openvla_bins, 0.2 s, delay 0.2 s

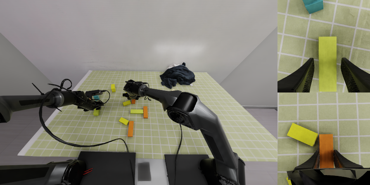R -40 42 621, 0 31 95, 100 3 -1, 28. L -296 108 541, -6 40 91, 99 -11 12, 44. Camera 504, 1 -68 -73

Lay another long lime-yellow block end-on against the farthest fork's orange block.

128 125 125 128 128 128 114 128 125 125 128 128 128 0
